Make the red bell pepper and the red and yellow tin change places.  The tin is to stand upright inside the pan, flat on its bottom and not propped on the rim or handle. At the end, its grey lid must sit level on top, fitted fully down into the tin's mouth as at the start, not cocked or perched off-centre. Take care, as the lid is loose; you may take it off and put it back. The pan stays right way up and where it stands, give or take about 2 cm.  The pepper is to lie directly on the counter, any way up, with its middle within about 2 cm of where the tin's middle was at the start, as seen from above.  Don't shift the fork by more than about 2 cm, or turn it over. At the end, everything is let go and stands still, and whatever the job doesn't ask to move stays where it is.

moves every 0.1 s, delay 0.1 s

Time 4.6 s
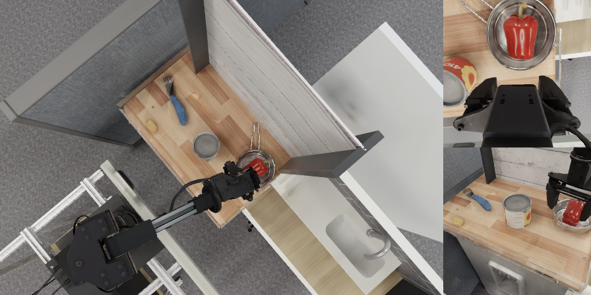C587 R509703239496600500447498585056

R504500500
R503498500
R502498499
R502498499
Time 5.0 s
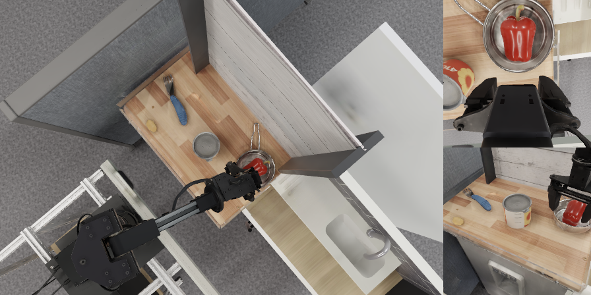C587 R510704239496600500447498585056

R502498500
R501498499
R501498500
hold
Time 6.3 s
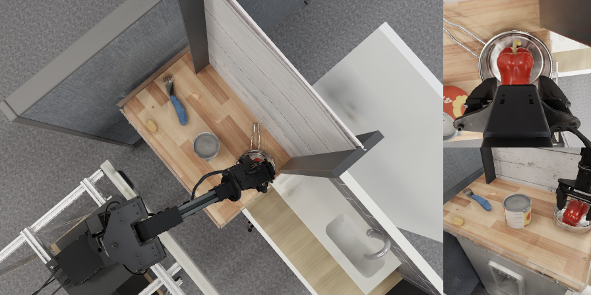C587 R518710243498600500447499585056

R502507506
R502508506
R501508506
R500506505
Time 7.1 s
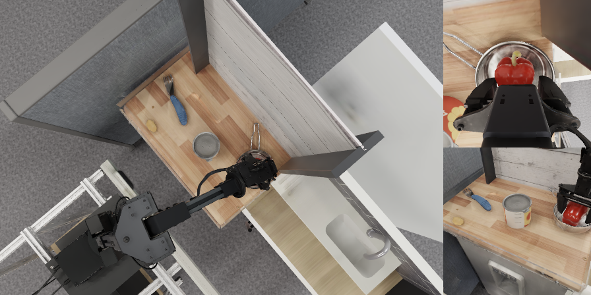C587 R520714244498600499447499585056

R498501504
R499501502
hold
hold
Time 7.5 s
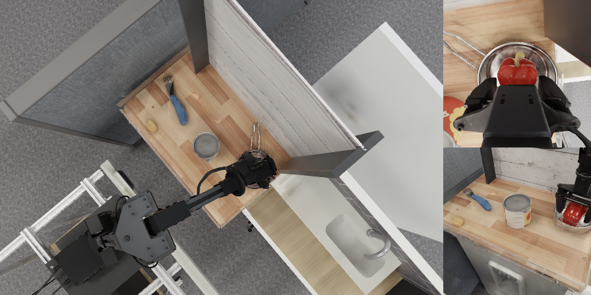C587 R519714245498600499446499584056

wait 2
R500500501500500500460
R499501500500500500460
R499500501500500500460
R500500500500501500461
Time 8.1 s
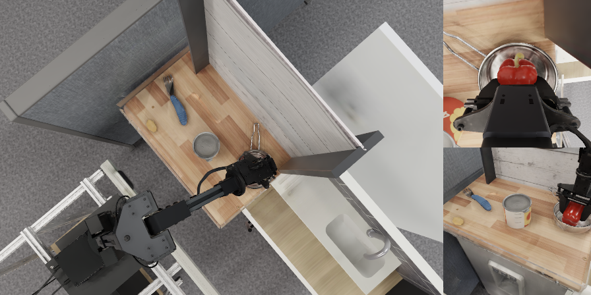C587 R519714245498600499446499584040

R500500500500500500461
R499500500500500500461
R500484500
R500469500
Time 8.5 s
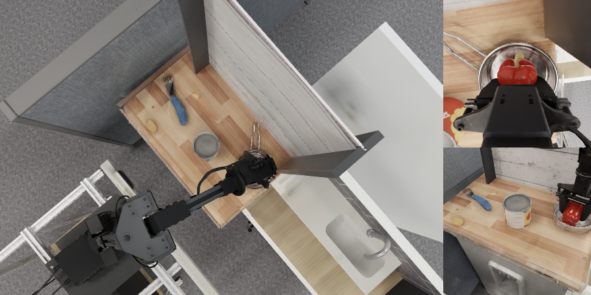C587 R519714245498600499447499585040

R489461497
R477460492
R466476489
R463492487
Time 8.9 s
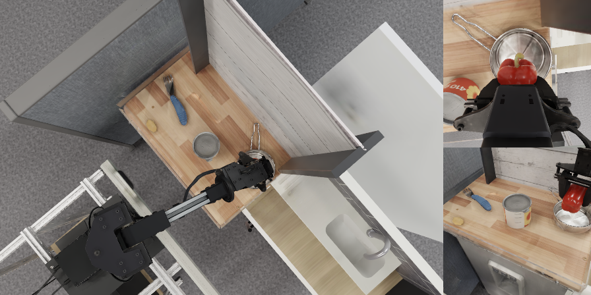C587 R516702245500600501447499585040

R463499487
R470509490
R476517492
R480519492
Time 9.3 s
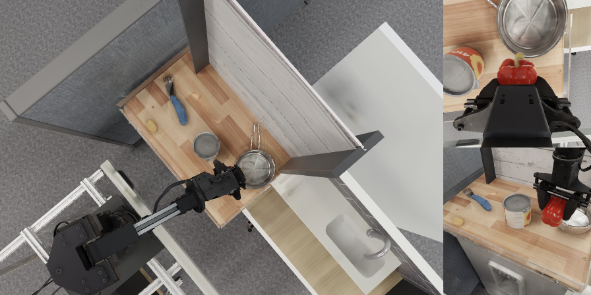C587 R501703240499600500447499585040

R486512494
R492511497
R496512499
R498512499
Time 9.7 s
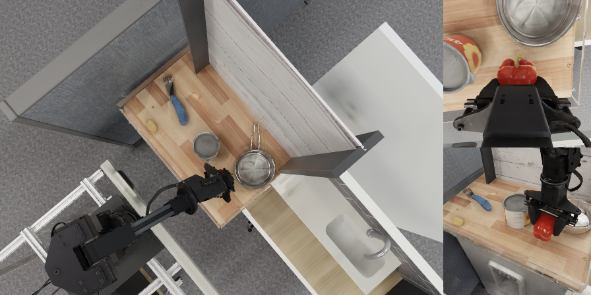C587 R497707238499600500447500585040

R497511499
R496510499
R497509498
R497509499
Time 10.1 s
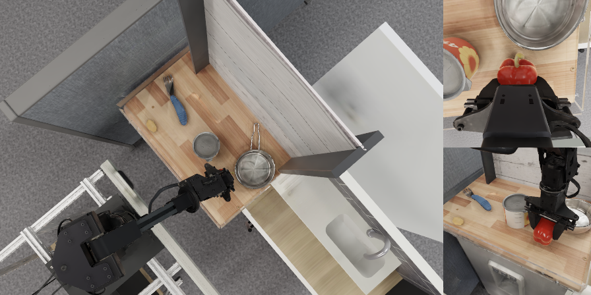C587 R497711238500600500447500585040

R497510499
R497507499
R496505498
R497502499
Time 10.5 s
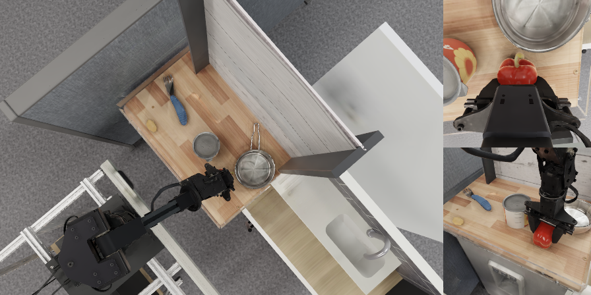C587 R497714238500600500447500585040

R498502499
R498502499
R497502499
R498501499
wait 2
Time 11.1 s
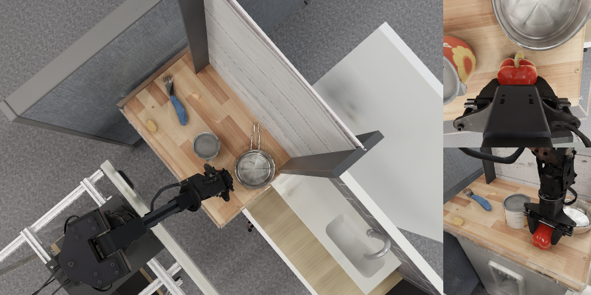C587 R497714238499600499447500585040

hold
R500499499500500500517
R500498500500500500517
R500486500500500500514
R500473500
R499462506497500498500
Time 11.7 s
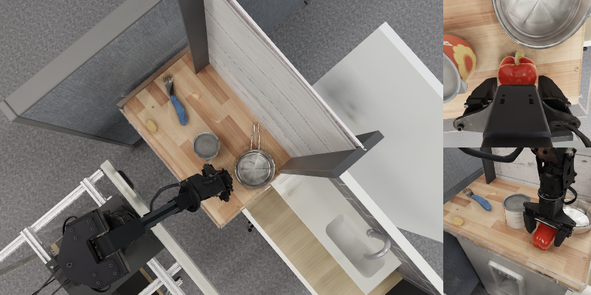C587 R496712238498600499447500585055

R500455513495501494500
R495470525493499493500
R492486533493499493500
R490494531493498496500
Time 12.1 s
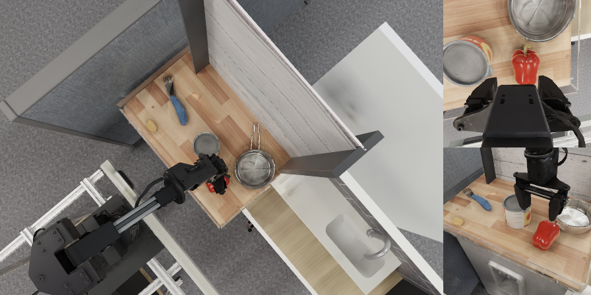C587 R494699244505600492450510586055

R490498529492499497500
R491498528492500496500
R492499527493498496500
R494499518495499497500
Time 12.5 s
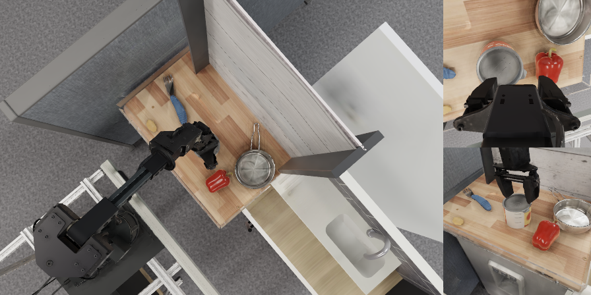C587 R490699256510598481452521585055

R496500514496499498500
R497501512496500498500
R498502511496500498500
R498502509497499499500
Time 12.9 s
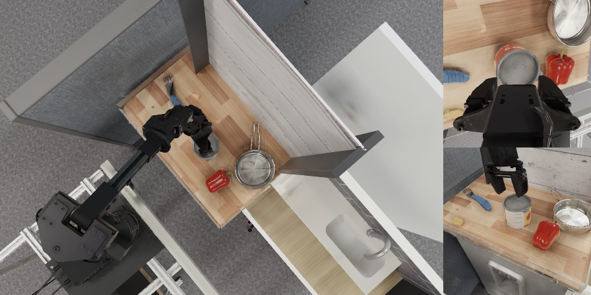C587 R488700262513596477452527584055

R499501508497500499500
R499500507497500498500
R499500507498500498500
R499500506497500499500
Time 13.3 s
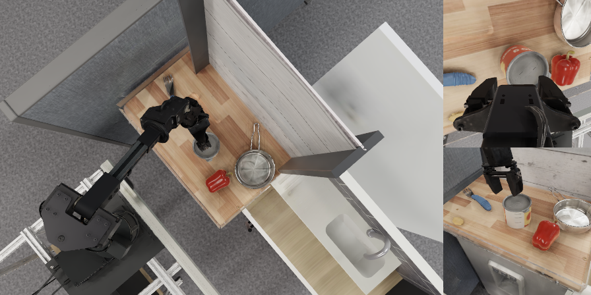C587 R487701264514596474453529583055

R500500506
R501499503
R501498501
R502498500
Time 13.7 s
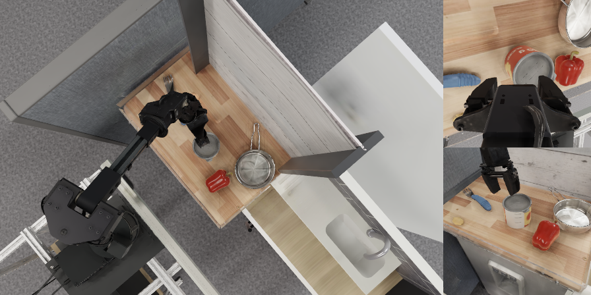C587 R486702266515595472453531583055

R502497500
R502498500
R502498500
R502498500
hold
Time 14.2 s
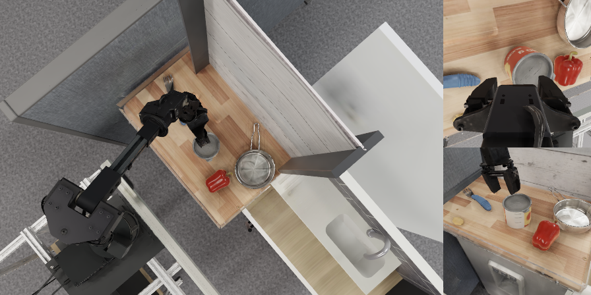C587 R486701266515595472453532582055

hold
hold
R500503500500500500484
R500506500500500500484
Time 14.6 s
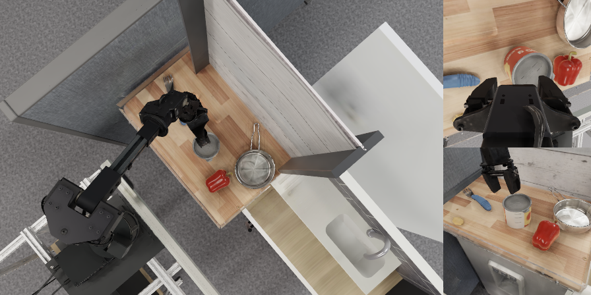C587 R486701266515595472453532582052

R500508500500500500491
R500508500
R500509500
R500508500
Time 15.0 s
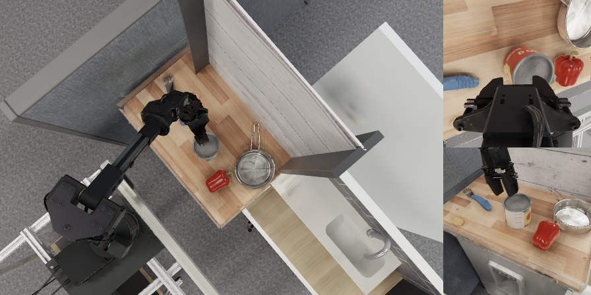C587 R486703266514594470453533582040

R500508500
R499509499
R499509499
R499509499
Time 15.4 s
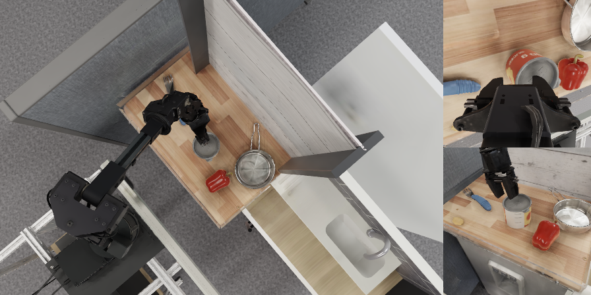C587 R487706267515594471453533582040

R499510499
R499509498
R499509499
R499509500
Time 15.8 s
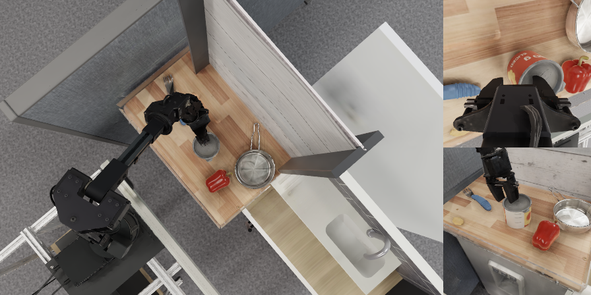C587 R487708267515594471454533582040

R499509499
R500500500
R500500500500500500500
R499502500
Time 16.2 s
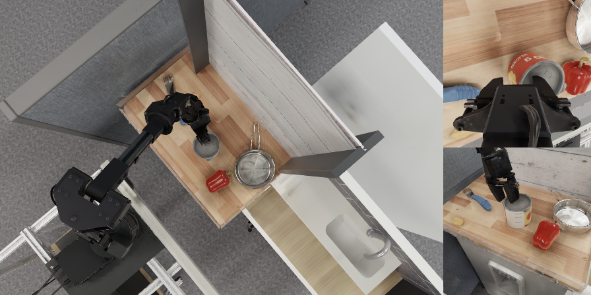C587 R487708267516594471454533583040

R499503499
R498501497500500500460
R496499495500500500460
R495501497500500501476
R496504497500501502492
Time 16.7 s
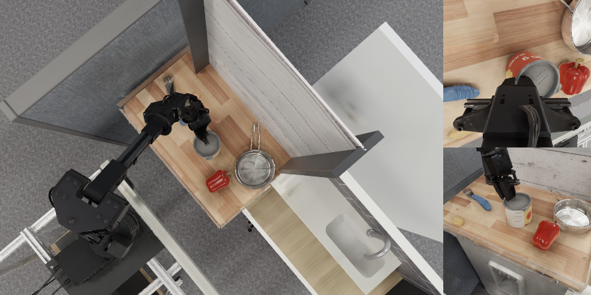C587 R488707267518594471454534582009

R496503498500500501492
R496504498500500501492
R496504497
R496503498
R497503498
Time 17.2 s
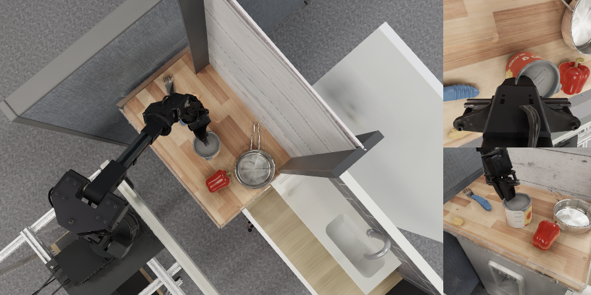C587 R488707266518594471454534582009

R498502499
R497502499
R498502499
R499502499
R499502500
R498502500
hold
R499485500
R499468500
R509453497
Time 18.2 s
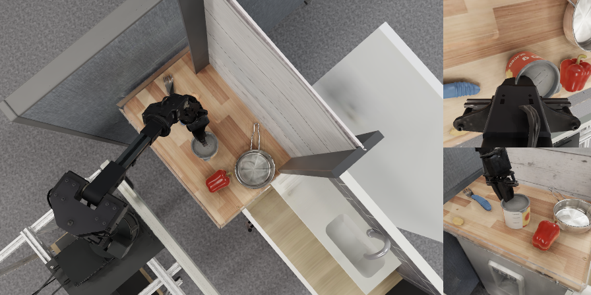C587 R486706265515594470454534582009

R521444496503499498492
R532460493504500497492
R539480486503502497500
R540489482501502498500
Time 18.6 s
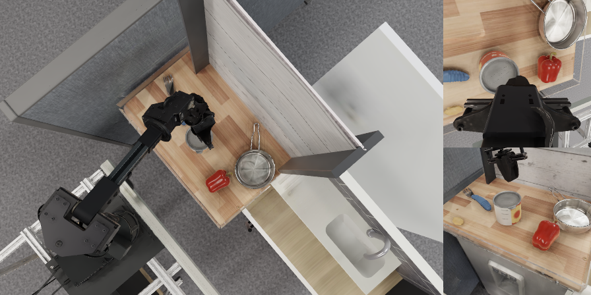C587 R491693263514595471451533581000

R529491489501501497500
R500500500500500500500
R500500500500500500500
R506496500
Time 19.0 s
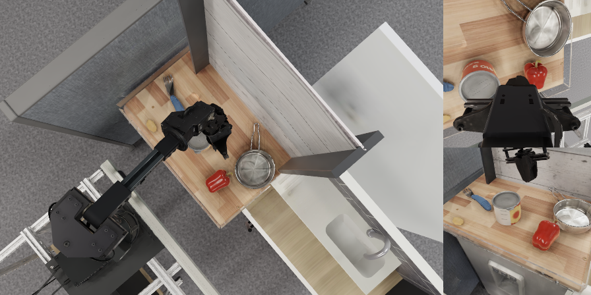C587 R497693259512595470452532582000

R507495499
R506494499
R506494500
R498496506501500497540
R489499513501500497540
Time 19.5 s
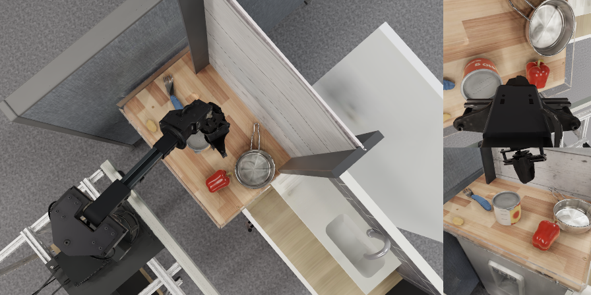C587 R497694259512595470452532582005

R482501519501500497540
R480503521501498497525
R483503518501498498511
R490501511
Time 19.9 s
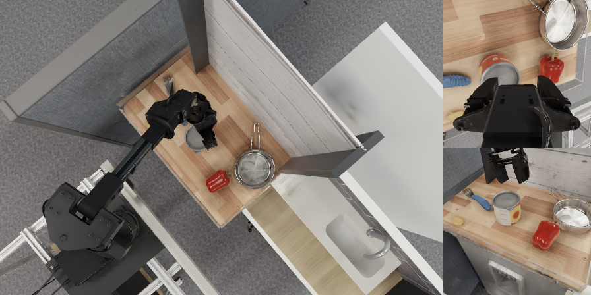C587 R490695265514594470454533582054

R493501509
R494504509501499498500
R494504509501499497500
R495503508
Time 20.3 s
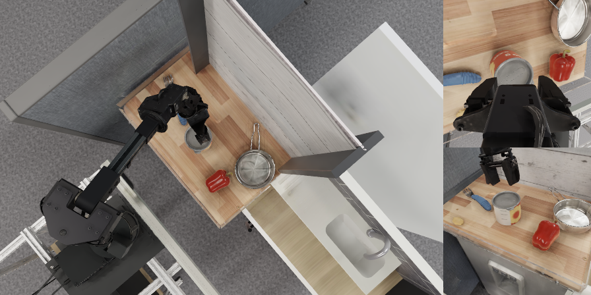C587 R486697268515594470454534582055

R497501507
R498501507
R498501507
R498501507502499498500
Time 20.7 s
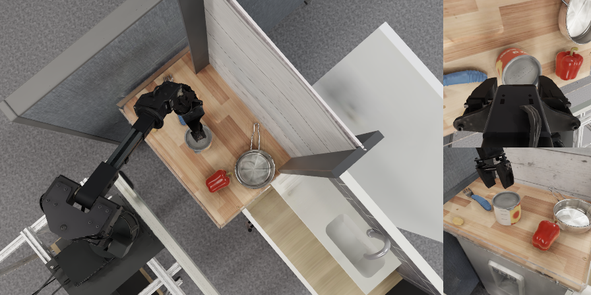C587 R484699269515594469455534582055

R499499505502499498500
R501498503
R501497503
R502497503
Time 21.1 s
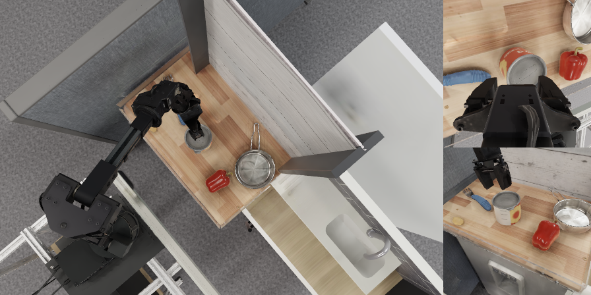C587 R483700271516594470454534582055

R502497503
R502496503
R502497503
R502498503
R501498502
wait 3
R499502501500500500484
R498505501500500500484
R498507501500500500491
R498506499
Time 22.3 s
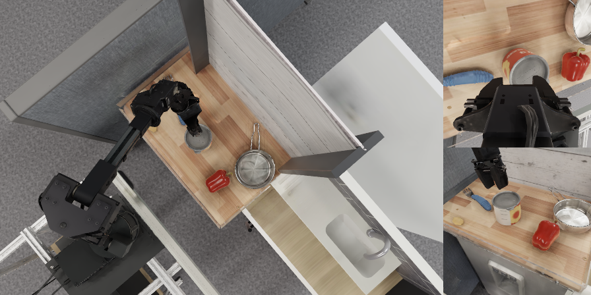C587 R483701272517594472455533583040

R499507499
R499509499
R499510498
R499510497
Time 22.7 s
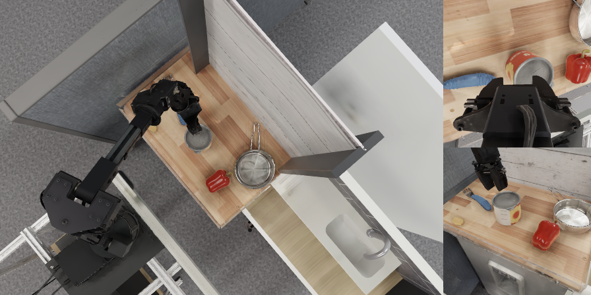C587 R482702272517595473455532583039

R499510497
R499510497
R499509497
R499510497
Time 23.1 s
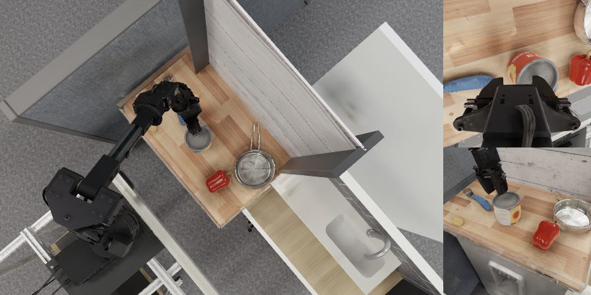C587 R482705272516595473455532583039

R500509497
R500509497
R500509497
R500510496
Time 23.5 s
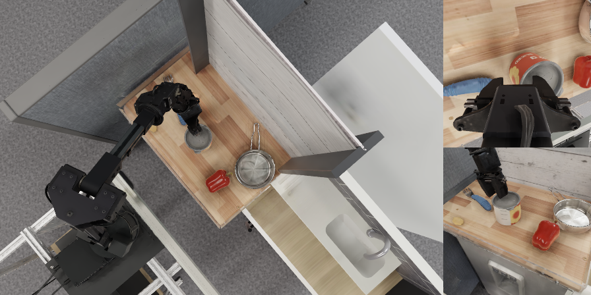C587 R482707273516595473455532584039

R500510496
R499511496
R500500500500500500500
R500500500
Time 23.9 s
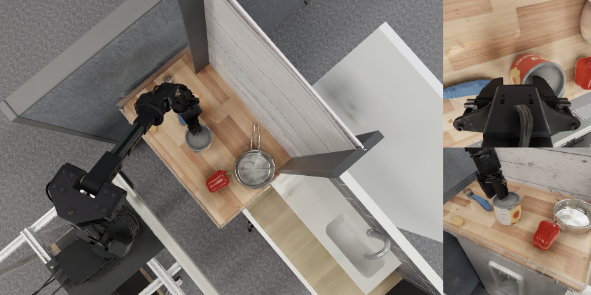C587 R482708273517595473455532584039

R500503499
R500503498
R499501497500500500461
R497499495500500500461
R497501495499500501476
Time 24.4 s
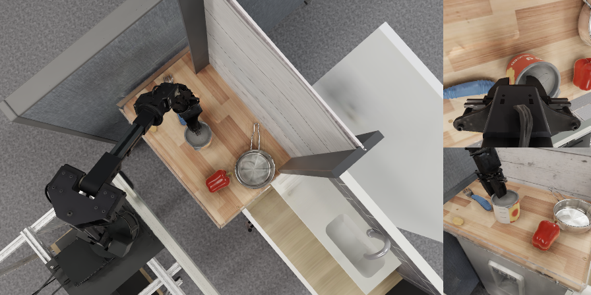C587 R483708273519595474455532583024

R497504494498500501492
R497504495498500501492
R497504495498501501492
R498504496
R498504496
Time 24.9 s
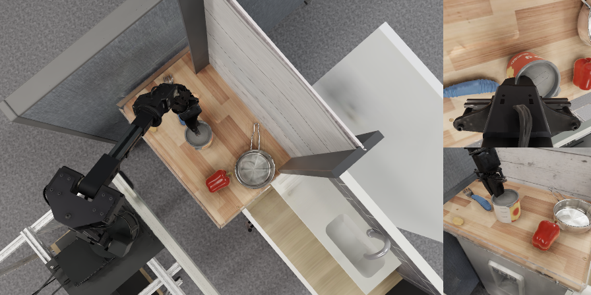C587 R483707273519595475455531584009

R498503496
R498503496
R498503497
R499503498
R499502498
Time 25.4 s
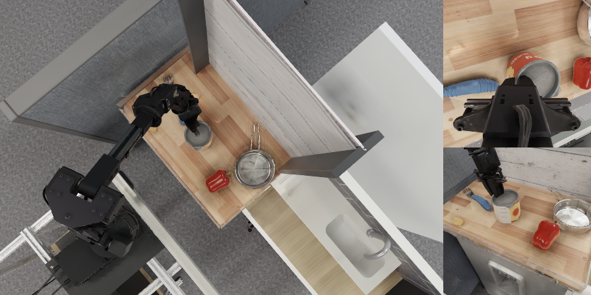C587 R483707273519595475455531584009

R499499499
R499496498
R499494498
R500491500
R501488501
R501486503
R502488504
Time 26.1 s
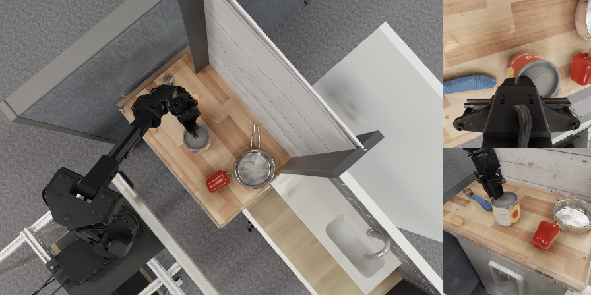C587 R482707271518594472456533583009

R502490505
R502491504
R502491505
R502492505
R502492505
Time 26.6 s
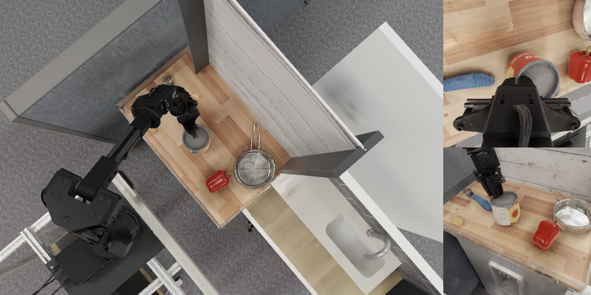C587 R481706270517594471456534583009

R502494503
R502495503
R501498502
hold
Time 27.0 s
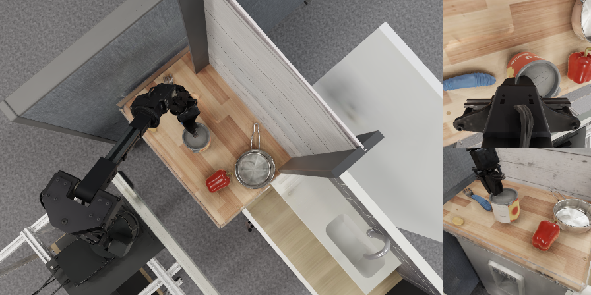C587 R482705271518594472456533583009

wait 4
R500486500
R500472500
R511466496501500500492
R521468489
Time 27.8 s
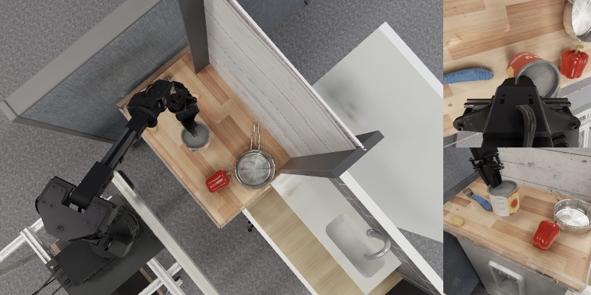C587 R482697271518594472454533583009

R529482483500501500492
R533495480
R530501481
R530501481
